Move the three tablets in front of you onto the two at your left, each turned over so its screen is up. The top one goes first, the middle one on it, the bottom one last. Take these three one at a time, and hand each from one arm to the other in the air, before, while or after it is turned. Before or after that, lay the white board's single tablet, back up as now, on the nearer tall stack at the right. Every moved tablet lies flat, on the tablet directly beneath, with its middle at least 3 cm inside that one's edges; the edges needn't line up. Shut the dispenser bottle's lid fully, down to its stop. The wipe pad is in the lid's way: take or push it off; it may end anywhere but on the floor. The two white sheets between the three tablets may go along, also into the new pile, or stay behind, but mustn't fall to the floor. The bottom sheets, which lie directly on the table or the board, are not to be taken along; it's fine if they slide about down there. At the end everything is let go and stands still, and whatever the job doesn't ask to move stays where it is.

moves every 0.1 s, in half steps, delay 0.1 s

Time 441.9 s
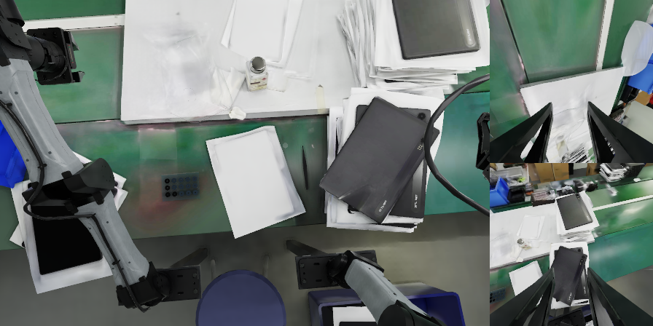C579 R579582279515566574598500479046 L405643338500590544494456590050

L502518479532494507500
L502518479531494509500
L502518479531494509500
L504518480531494509500
L506518481532494507500
L506518481532494507500
L506518481532494507500
L506518481532494507500
L506518481532494507500
L506518481532494507500
L506518481532494507500
L506518481532494507500
L506518481531494509500
L506518481531494509500
L506518481531494509500
L506520481531494509500
L508522482529496508500
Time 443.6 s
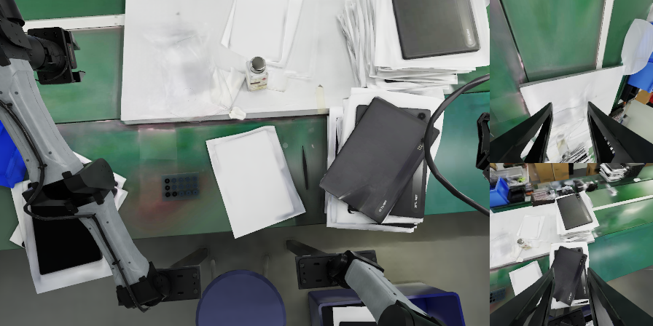C579 R579582279515566574598500479046 L405642338500590544494456590050

L506522481529496508500
L506522481529496508500
L504504486494500498500
L502500486
L498490484
L494480480499500497500
L487466486
L476452496515498500500
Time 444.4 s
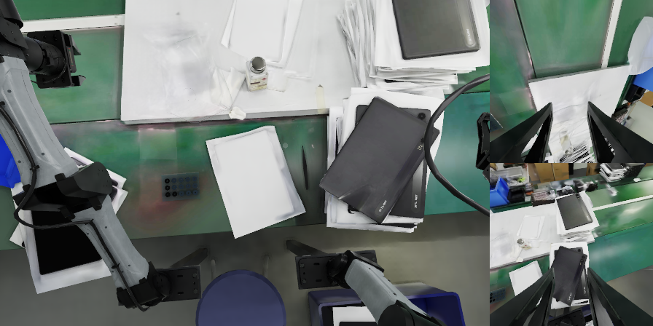C579 R579582279515566574598500479046 L406640334501592540493460591050

L473452493516500498500
L472444494522500501500
L475444492522502501500
L479446482522504501500
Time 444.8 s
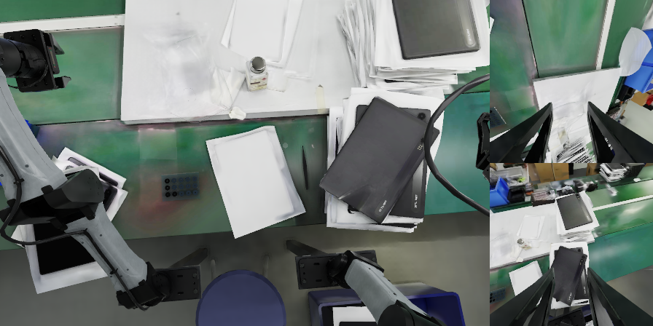C579 R579582279515566574598500479046 L402632329499590544490456589050

L486448466520504500500
L493462447512504497500
L499468432512504497500
L507474424516506498500
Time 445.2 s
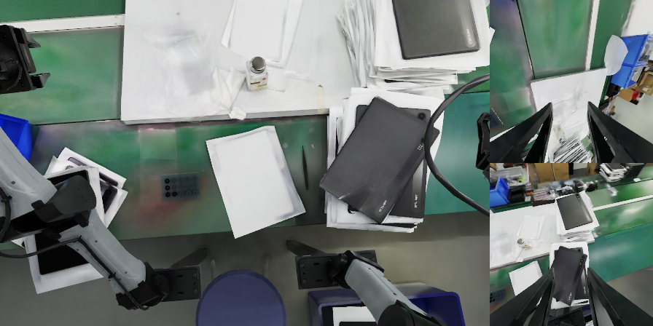C579 R579582279515566574598500479046 L399622322499587550488450586050

L504468434531506505500
L479434489559504519500
L460430526570506526500
L465456526560506524500
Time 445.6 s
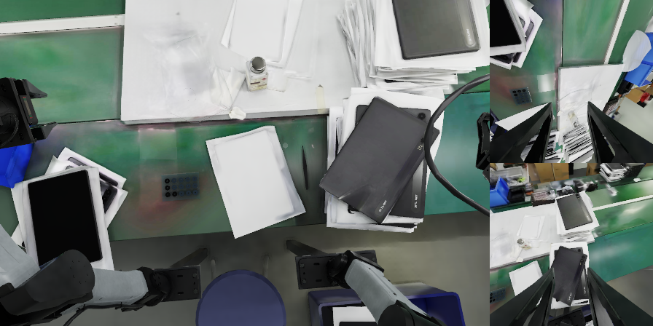C579 R579582279515566574598500479046 L406622299504589546484455588050

L471472518554506521500
L475472513553506523500
L477472512554506526500
L477474512553506528500
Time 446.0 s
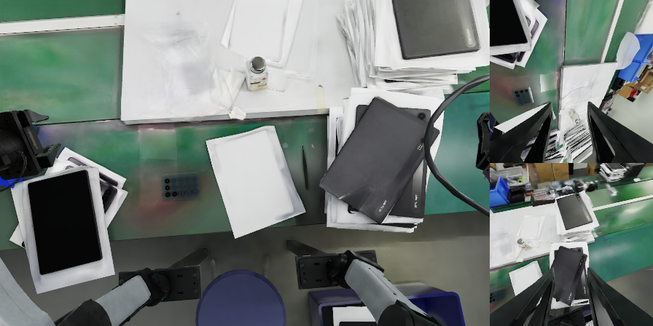C579 R579582279515566574598500479046 L408624288503584554483447583050

L478480516552508527500
L475482522550508526500
L475484526547508527500
L473482532545508526500
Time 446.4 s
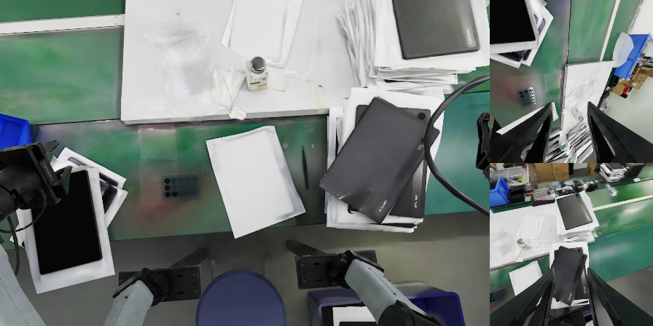C579 R579582279515566574598500479046 L412628279501579561484440579050

L472480536543508527500
L469476541541506526500
L467472547539506526500
L463466551537506525500
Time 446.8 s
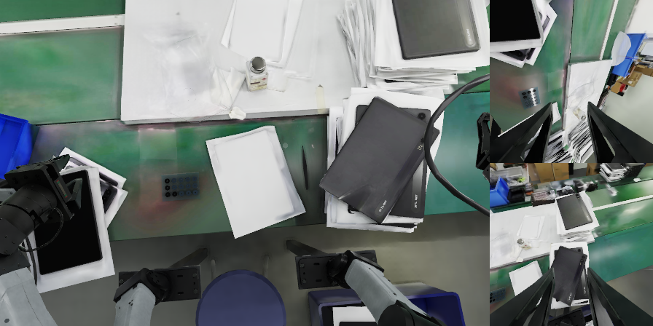C579 R579582279515566574598500479046 L415632274500576565485436576050

L458460556535506524500
L457458560534506523500
L459458561532506522500
L459460559532506522500
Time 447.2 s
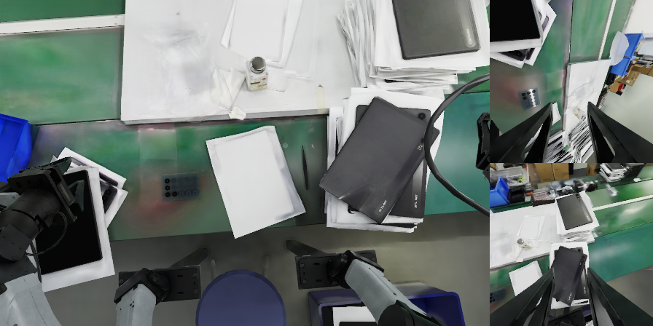C579 R579582279515566574598500479046 L415632273499575566486434574050

L459460559532506522500
L459460559532506522500
L460460557532506522500
L460460557529506523500
L460460557529506523500
L458460556530506522500
L458460556530504522500
L460460557530504522500
L460460557530506522500
L460460557530506522500
L460460557530504522500
L460460557530504522500
L460460557530504522500
L460460557530504522500
L460460557530504522500
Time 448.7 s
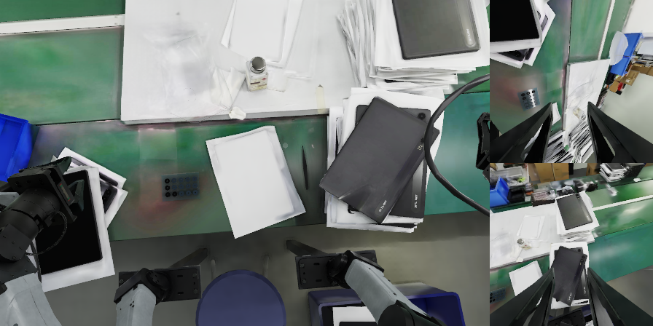C579 R579582279515566574598500479046 L415632274499574567486434574050

L461460555530504522500
L463462551528504521500
L466462544526504520500
L467462540524502519500
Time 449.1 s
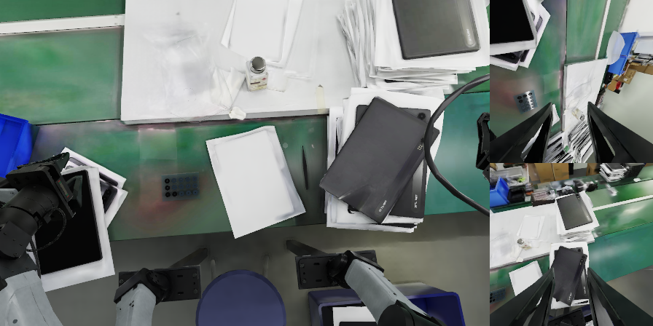C579 R579582279515566574598500479046 L414632276499572569488431572050

L468464538523502518500
L470464539523502518500
L470464539523502518500
R475510513500498500460 L471464537523502518500
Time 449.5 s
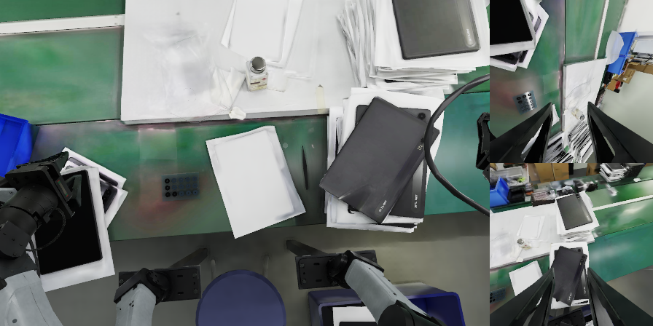C579 R579582279515566574598500479046 L414632276499572569488431572050

R449520526498494499460 L471464537523502518500
R432530536498492499474 L471464537523502518500
R455516528 L471464537523502518500
R465512531505506498500 L471464537523500518500
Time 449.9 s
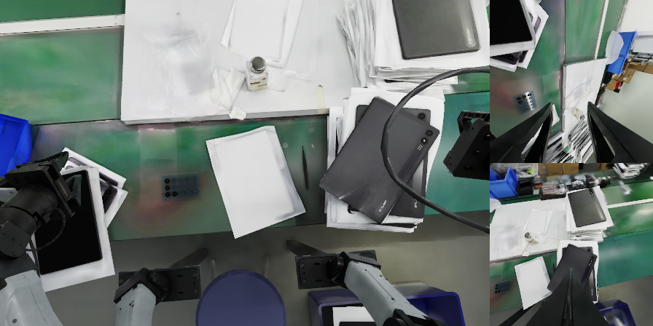C579 R567587284507569572599500490000 L413632276499572570489431571050

R461512535507506499500 L472466536521500518500
R444520539506502501500 L473468532518500514500
R460514533506504501500 L477470529516500513500
R462510533506506501500 L477472527516500513500
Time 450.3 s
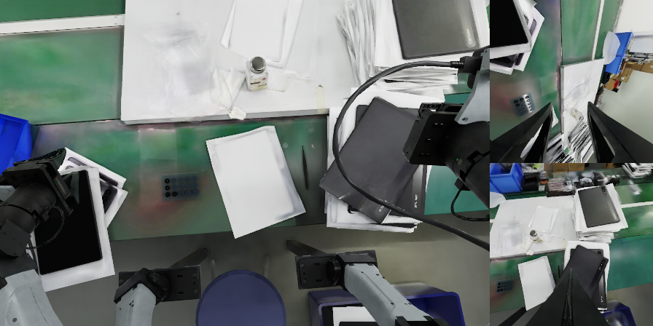C579 R559591288505570571600499494000 L413631277498571571490429570050

R455512537506506501500 L478468525518500514500
R440522544504500500500 L478468525518500514500
R454524541 L478468525518500514500
R457526544502504501500 L478468525516500513500
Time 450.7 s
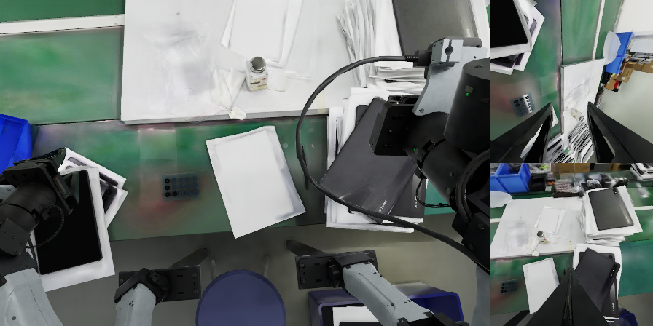C579 R549594292503569572600499497000 L412631277498571571490429570050

R452522545504502502500 L478468525516500513500
R438526547502500501500 L481470524516500513500
R449524541503500499500 L482472523514500513500
R449526543503500499500 L482472523515500511500
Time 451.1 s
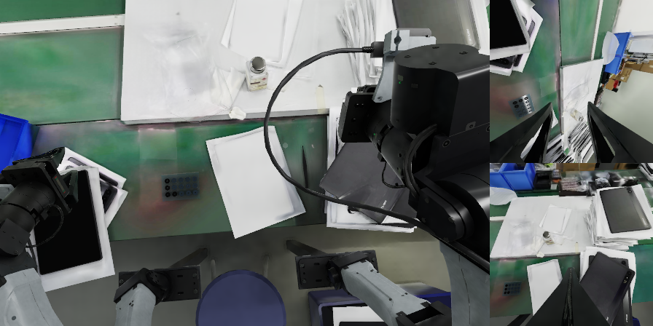C579 R540598298500570572600499501000 L412631278498570572491429569050

R446526544503500499500 L482472521515500511500
R435526548502498501500 L482474521515500511500
R447524542 L482474521512500512500
R449526541502500501500 L482474521512500512500
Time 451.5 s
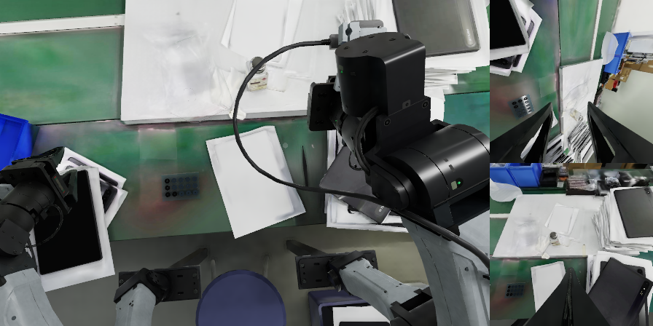C579 R530602304497570571600499505000 L412631278498569572491428569050

R445522542504500502500 L482474521512500512500
R434526546504498500500 L482474521512500512500
R448524541 L482474521513500510500
R452528545504502500500 L482474521513500510500
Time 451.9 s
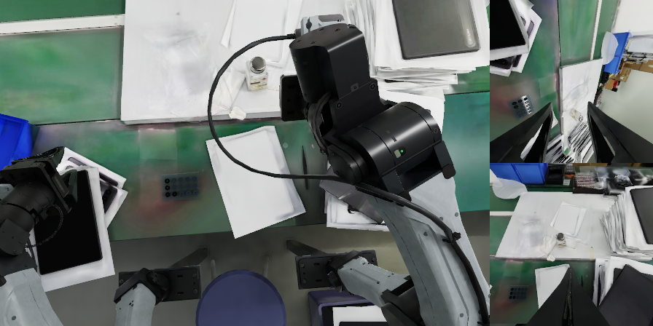C579 R521608309495571570600499509000 L412631278498569572491428569050

R455526548506504502500 L485476520513500510500
R446530553506502502500 L486476518511500509500
R446546559504504502500 L487478516511500509500
R449550563504506502500 L487478514511500509500
